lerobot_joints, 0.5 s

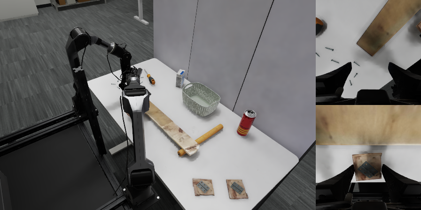R joints 63 130 -101 -2 66 63, 208 96 49, 1 1 -100, 1 -100 -1, 72. L joints -3 92 -49 0 49 49, 269 287 78, 1 0 -100, -75 -66 0, 99. Camera -171 -643 840, 43 61 -67, 82 -58 1
{"right_j1.pos": 62.9, "right_j2.pos": 130.1, "right_j3.pos": -101.2, "right_j4.pos": -1.8, "right_j5.pos": 65.7, "right_j6.pos": 62.7, "right_grip.pos": 72, "left_j1.pos": -3.2, "left_j2.pos": 92.3, "left_j3.pos": -49.3, "left_j4.pos": -0.5, "left_j5.pos": 49.0, "left_j6.pos": 49.2, "left_grip.pos": 99}

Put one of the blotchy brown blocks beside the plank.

{"right_j1.pos": 62.3, "right_j2.pos": 134.5, "right_j3.pos": -98.9, "right_j4.pos": -1.8, "right_j5.pos": 59.0, "right_j6.pos": 62.6, "right_grip.pos": 61, "left_j1.pos": -3.2, "left_j2.pos": 92.3, "left_j3.pos": -49.3, "left_j4.pos": -0.5, "left_j5.pos": 49.0, "left_j6.pos": 49.2, "left_grip.pos": 100}
